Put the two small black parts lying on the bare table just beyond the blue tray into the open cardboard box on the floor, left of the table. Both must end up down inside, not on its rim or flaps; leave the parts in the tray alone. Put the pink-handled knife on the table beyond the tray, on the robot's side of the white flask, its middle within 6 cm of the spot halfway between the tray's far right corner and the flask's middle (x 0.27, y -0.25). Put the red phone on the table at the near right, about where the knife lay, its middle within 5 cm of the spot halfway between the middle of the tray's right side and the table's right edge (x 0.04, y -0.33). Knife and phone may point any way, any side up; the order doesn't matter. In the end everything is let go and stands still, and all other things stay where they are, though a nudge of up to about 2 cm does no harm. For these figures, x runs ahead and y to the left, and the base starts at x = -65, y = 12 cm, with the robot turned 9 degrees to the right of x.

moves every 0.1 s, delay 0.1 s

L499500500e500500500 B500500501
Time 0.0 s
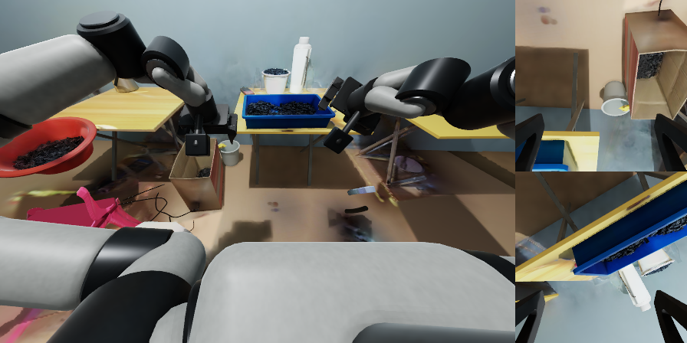C545 R553544349499563578414460531089e621540254 L471558338499595530400500498089e412528266

R502499501 L496498502e500498500
R502499501 L493497504500499501500e500495500
L491495506500499502500e501491501
L488492508501498503500e501489501
L484490510501498503500e501487500
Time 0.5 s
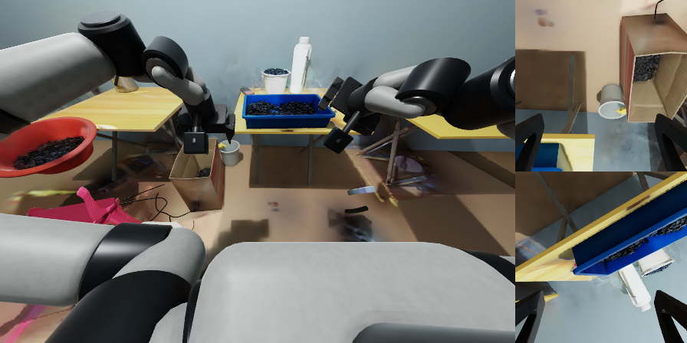C545 R553544349499563578414460531089e621540254 L468558340497596528400498496089e412526266

L481487511501497503500e501485499
L480485511501497503500e501483498
L479482510502497503500e502481497
L477481509502496503500e502480495
L476479507502496502500e502480494
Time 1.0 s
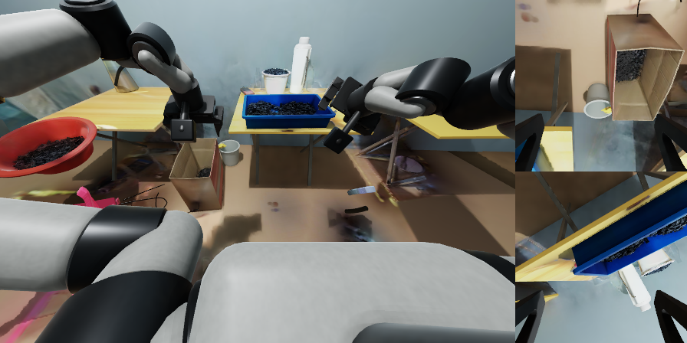C545 R553544349499563578414460531089e621540254 L459554344492596525401495490089e413518266

L475477505501496502500e503479492
L475476503501496502500e503479491
L475476501502496502500e504479489
L475477498502496501500e504479487
L477476495502497500500e504480485
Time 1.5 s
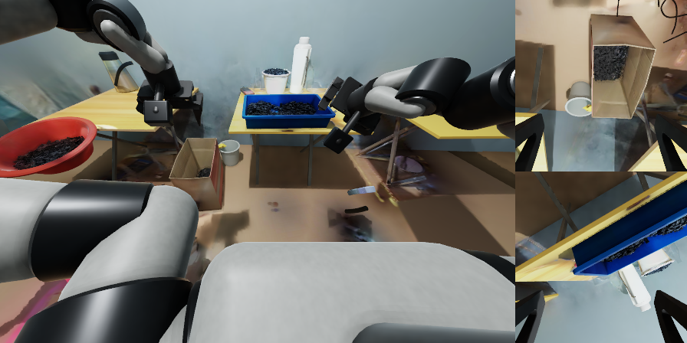C545 R553544349499563578414460531089e621540254 L447547344489597522402493482089e414508261

L479475492502497500500e505481484
L481477490501497500500e505483483
L482480488501497500500e505485483
L484482486501497499500e505486481
L485484485502498499500e505488481
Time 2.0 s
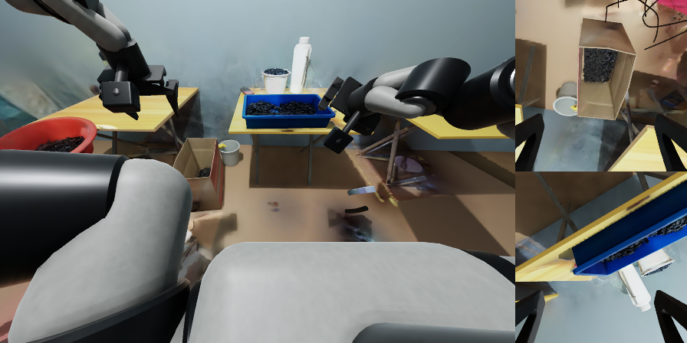C545 R553544349499563578414460531089e621540254 L437539339490598519403495475089e417500254

L488485485502499499500e505490481
L490487484501499499500e504492482
L492489484501499498500e504494483
L493492484501499498500e504495483
L494493486501500499500e504496485
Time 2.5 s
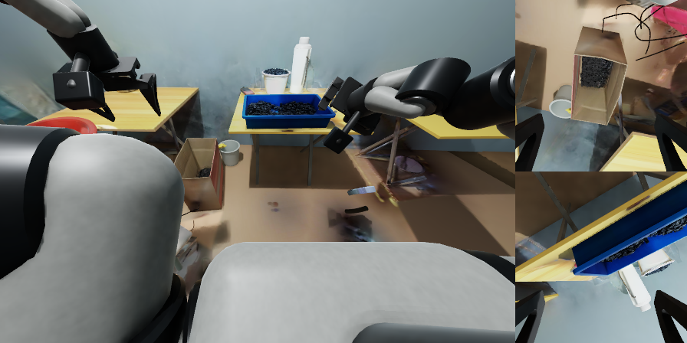C545 R553544349499563578414460531089e621540254 L432535330495598518404500471089e419495245

L496494488e503497487
L496496489501500499500e502499489
L497497491e502499491
L497497494501501500500e501499494
L498498496e501500497
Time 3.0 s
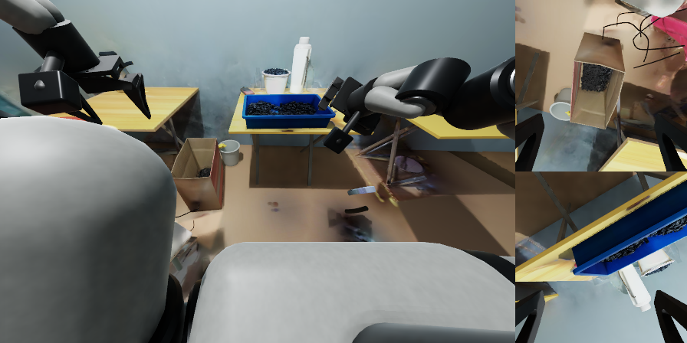C545 R553544349499563578414460531089e621540254 L431534324498598518405503470089e420494239

L498499498e500500499
L498499500
hold
L498500500
L498499500
hold
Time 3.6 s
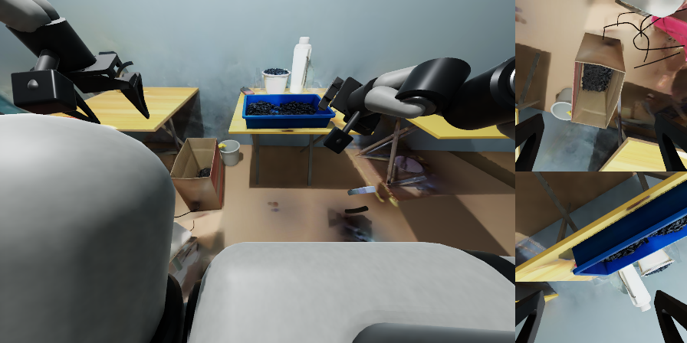C545 R553544349499563578414460531089e621540254 L431534324498598518405504470089e420494238

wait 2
B505500499
B510500497
B515499497
B519499496
B520499496
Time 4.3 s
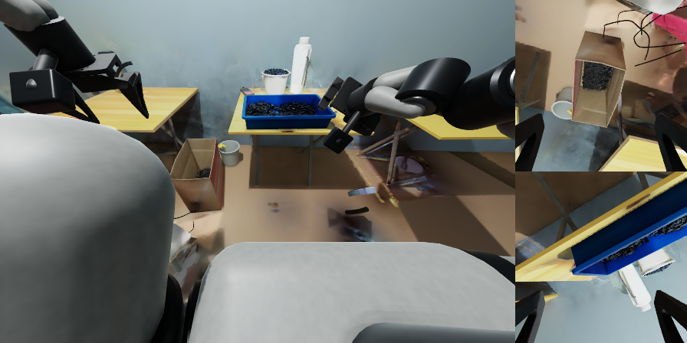C545 R554544347499563578414460532089e621540252 L431534323498598518404504472089e420494237

B520498495
B520498495
B519498495
B519498495
B519498496
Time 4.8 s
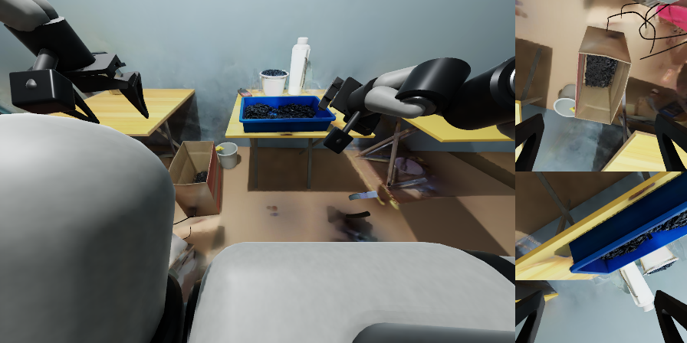C545 R553543348498563578414460530089e621540254 L430534322498598518405503470089e420494237

B520498496
B520498496
B520498495
B520498495
B519498495
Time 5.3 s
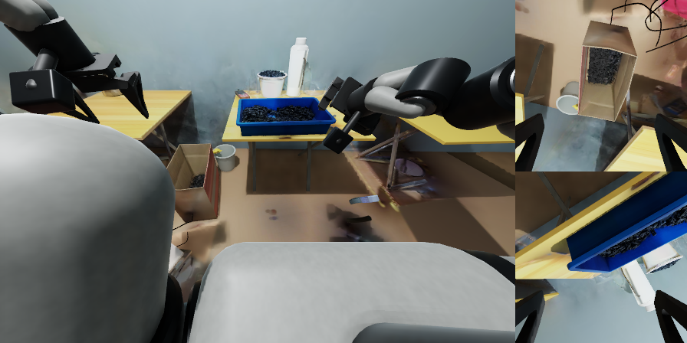C545 R555542347499563578414460531089e622539252 L432533322498598518404503471089e422493236

B519498495
B519498496
B520498496
B520498495
B520498495
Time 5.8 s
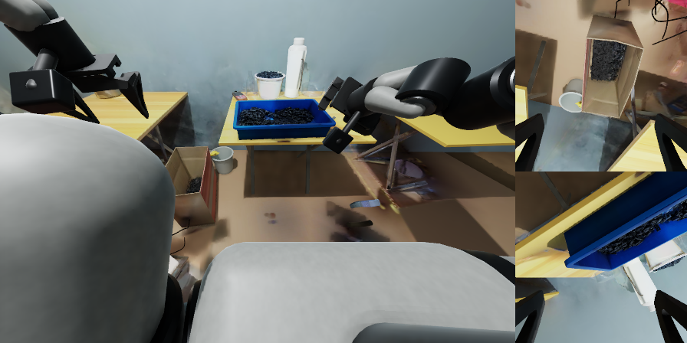C546 R554545348498563578414460530089e622541253 L431535322498598518405503470089e421495236

B520498495
B519498495
B519498496
B519498496
B520498496
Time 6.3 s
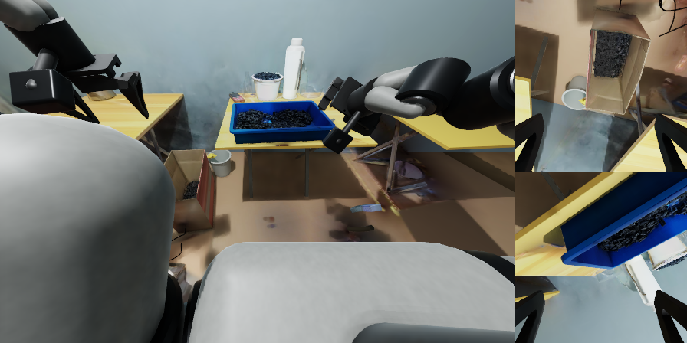C545 R553543347500563578414460532089e619540252 L430534323498598518404503472089e419494238

B520498495
B520498495
B520498495
B519498495
B519498496
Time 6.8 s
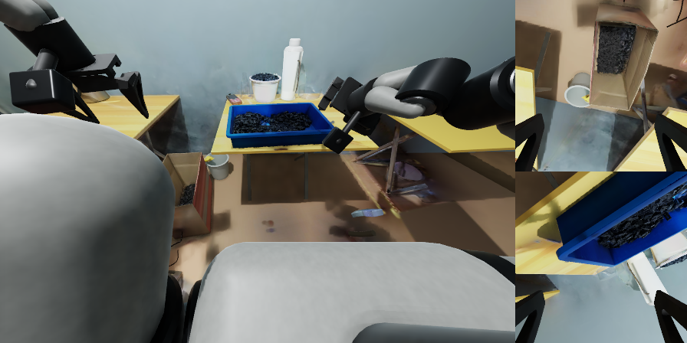C545 R551545347498563578414460531089e620541253 L429535321498598518405503470089e419495236

B519498496
B520498495
B520498495
B520498495
B520498496
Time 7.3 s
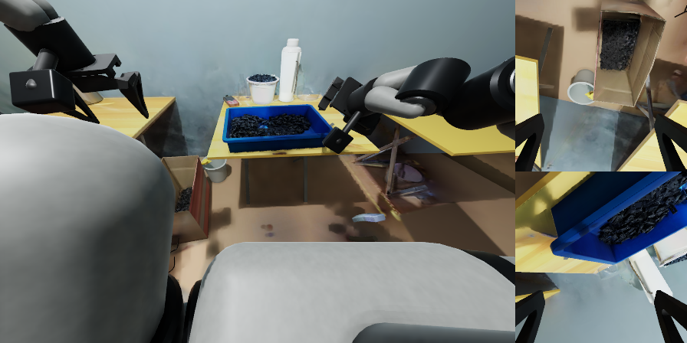C546 R552544347499563578414460531089e619540252 L429534322498598518404503471089e419494237

B519498496
B519498496
B519498495
B520498495
B520498495
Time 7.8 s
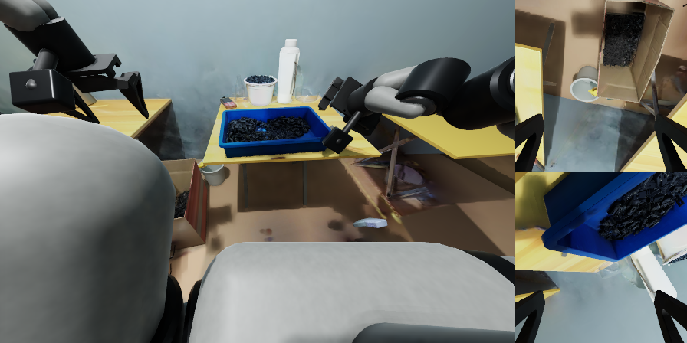C545 R552545347498563578413460530089e620541253 L429535320498598518405503470089e420495235

B520498495
B520498495
B520498495
B520498496
B519498496
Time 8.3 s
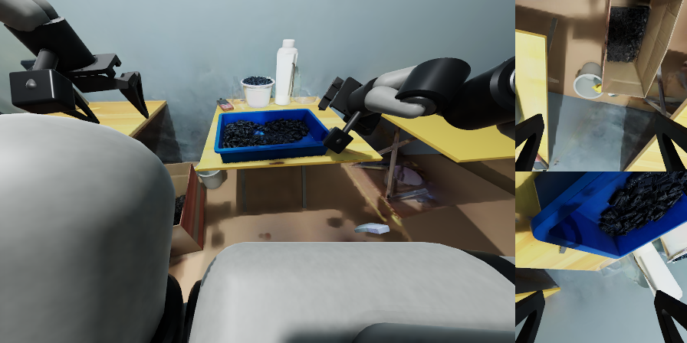C546 R553545348499563578414460531089e620541253 L430535322498598518404503471089e420495237

B519498496
B519498495
B520498495
B520498495
B520498495
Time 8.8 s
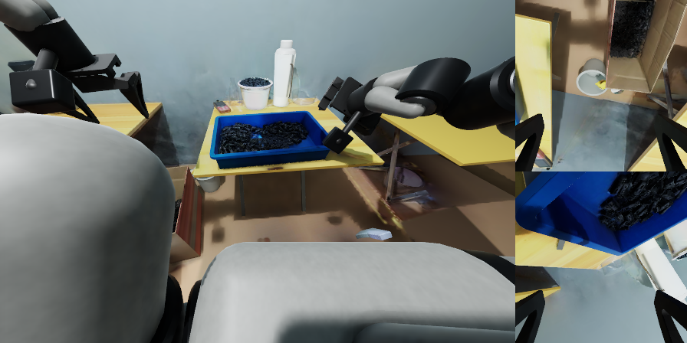C544 R553544350498563578414460531089e621540255 L430534324498598518405503470089e421494238

B520498495
B519498496
B519499496
B519499496
B520499495
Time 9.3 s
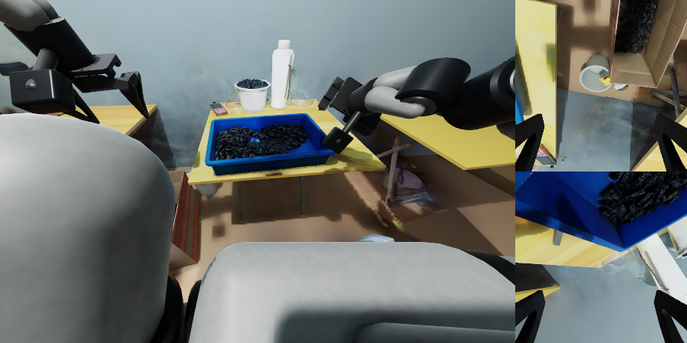C545 R554545349499563578414460531089e621541254 L431535324498598518404503471089e420495238

B520498495
B520498495
B520498495
B520498496
B520498496
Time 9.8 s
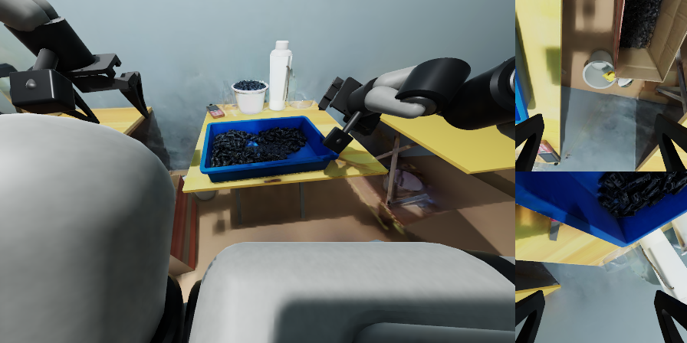C545 R553544348499563578414460531089e621540253 L431534322498598518404503471089e421494236

B520498496
B519498495
B519498495
B519498495
B520498495
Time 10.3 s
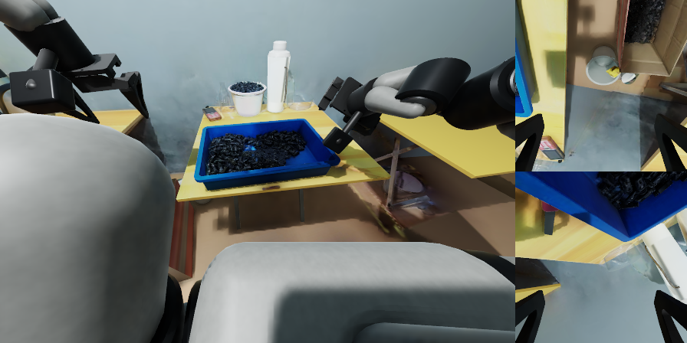C546 R557547350499563578414460531089e625543256 L435537324498598518404503471089e425497239

B520498495
B520498496
B520498496
B520498496
B519498495
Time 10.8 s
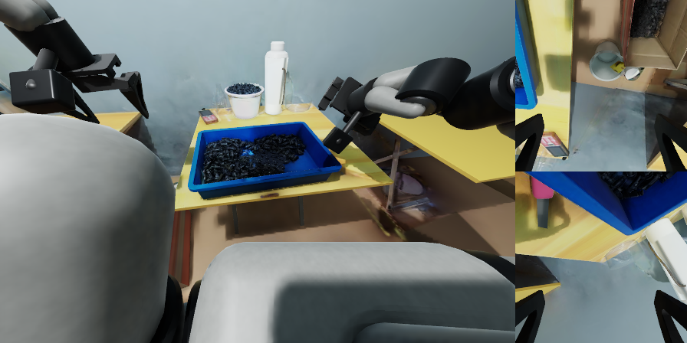C546 R549542344499563578414460531089e617538249 L426532320498598518404503471089e416492234

B519498495
B519498495
B520499495
B520499496
B520499496
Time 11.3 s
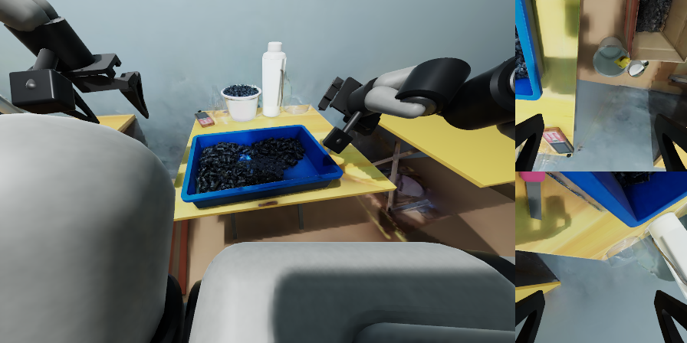C546 R550540345499563578414460531089e618536250 L427530321498598518404503471089e417490235

B520498495
B520498495
B520498495
B520498495
B519498496
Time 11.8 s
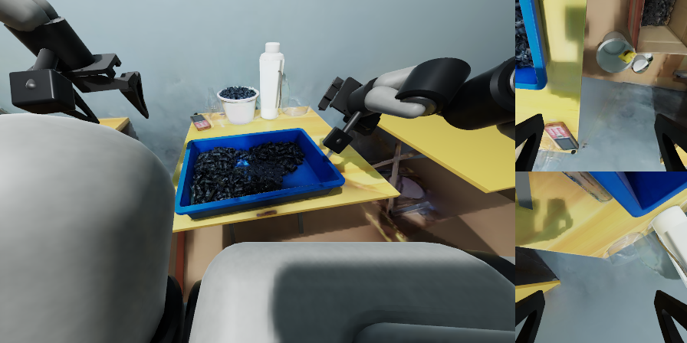C546 R556547347497563578413460530089e625543254 L433537320498598518405503469089e425497234

B519498496
B514499497
B510499498
B505499499
hold
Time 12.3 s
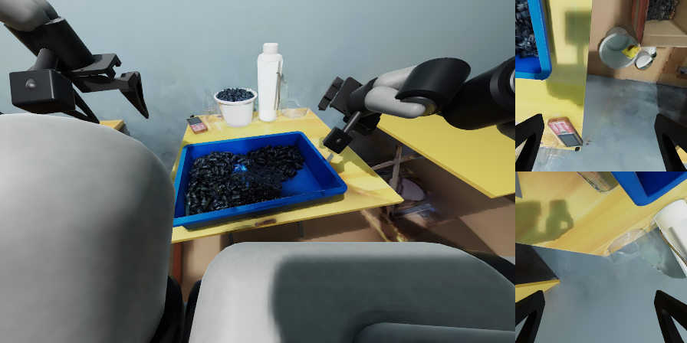C545 R555546347500563578414460532089e622543252 L432537323498598518404503472089e421497237

hold
hold
R501504498492500502460
R502507496484500505460
R503507497481500506469
R501506496482499505490
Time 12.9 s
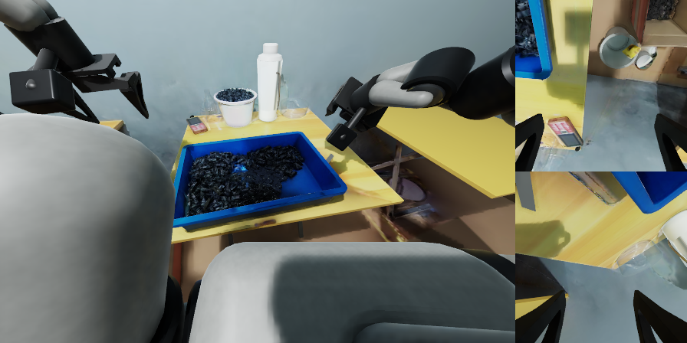C545 R557549346496573568417460538049e622542253 L432537323498598518404503472089e421497237

R501508496481499505500
R501508496481500505500e499483512
R501507496481500505500e499481511
R501501495483499504500
R501499496483499505500
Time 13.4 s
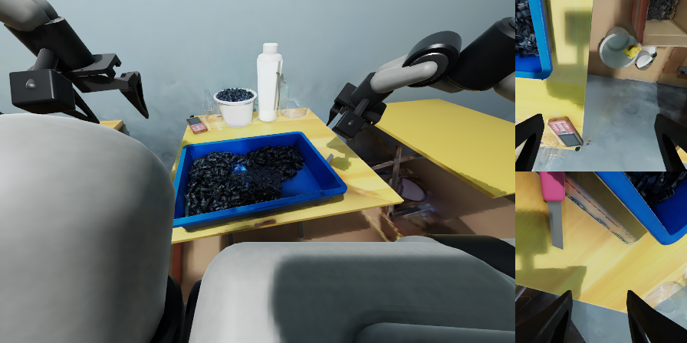C545 R557554344487591539420467551044e621536259 L432537323498598518404503472089e421497237

R502506496481499505500
R501509495481499505500
R501508495481499505500
R501507496481500505500e495483512
R502508496481500505500e494481512
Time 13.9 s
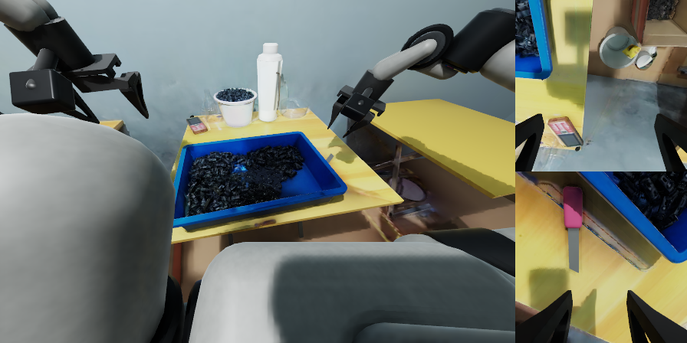C545 R558557341477597507423477559044e619530265 L432537323498598518404503472089e421497237

R501504495482499504500
R500500496483499504500
R500502498490499502500
R501505498490499503500e494485507
R501506496486499504500e490475509
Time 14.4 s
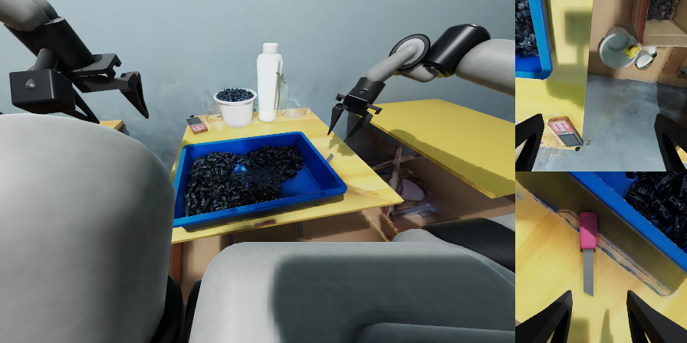C545 R559559339470594482424489564044e617525270 L432537323498598518404503472089e421497237

R501503498488500502500
R499497499490499502500
R500499498487499504500
R502503499489500502500
R499499499497499500500
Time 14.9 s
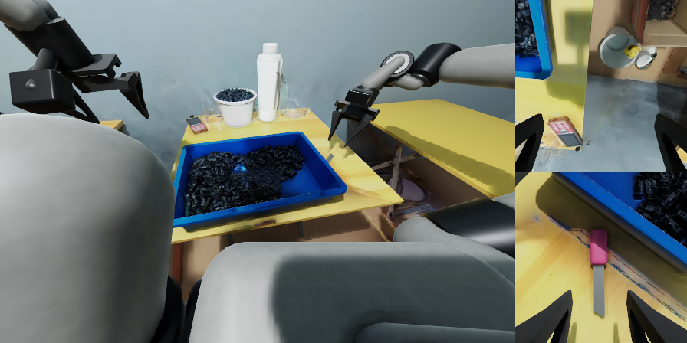C545 R560563337462582458424499566044e610512276 L432537323498598518404503472089e421497237

R498494501
R499497501e497495500
hold
hold
hold
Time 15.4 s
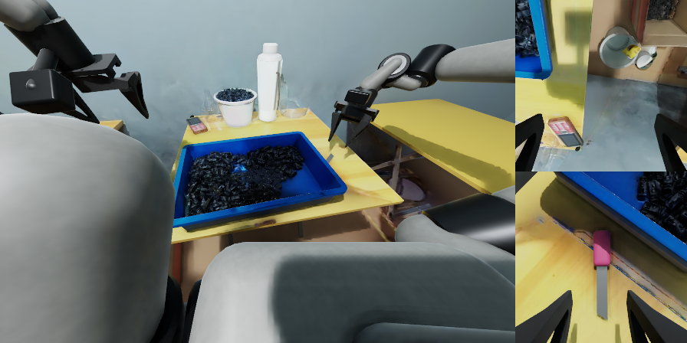C545 R560563337463582456424500565044e607508277 L432537323498598518404503472089e421497237

hold
R494512494500499500495
R489522488500499500495
R491522487
R494518490e494490501
R495517492e491488502
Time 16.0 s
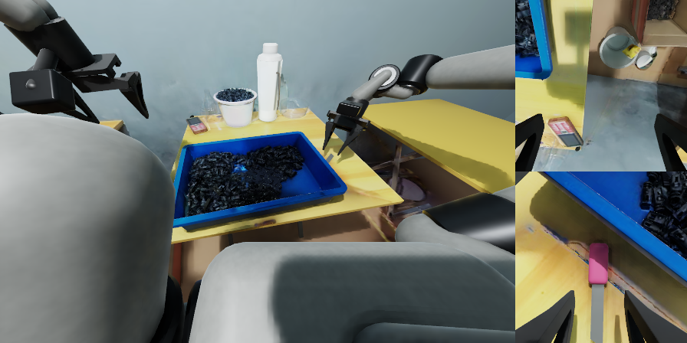C545 R555568334463582457423499564040e607507277 L432537323498598518404503472089e421497237

R495517489
R493511492
R496510495500498499500
R498509495e493494503
R498509496e492493503
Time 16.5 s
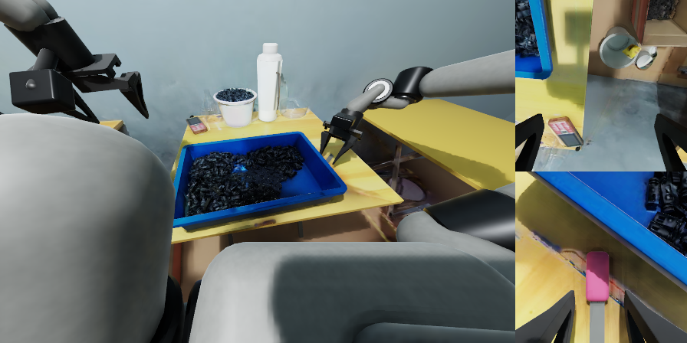C545 R553574331463582457423499564040e606505277 L432537323498598518404503472089e421497237

R499511495
R498508496
R499509495
R500507496
R500505497
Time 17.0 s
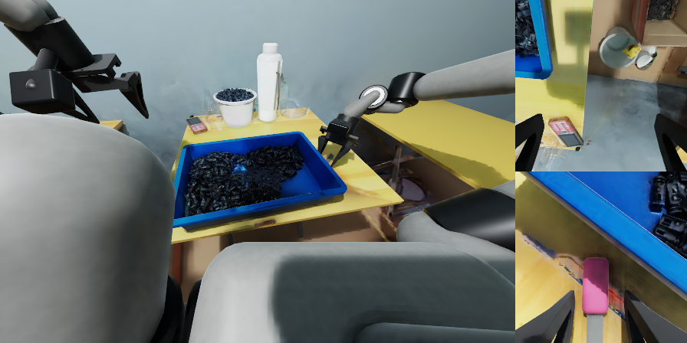C545 R552577330463582457423499563040e604503278 L432537323498598518404503472089e421497237

R501503498e496496501
R501503498e496496501
R501503498
R501503498
R501502498
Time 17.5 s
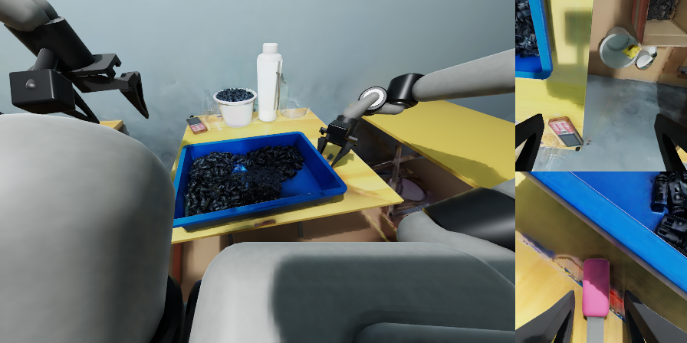C545 R552578330463582457423499564039e603503278 L432537323498598518404503472089e421497237

R501502498
hold
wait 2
R500501499500501500460
R500502499500501500460
R498500501500501501475
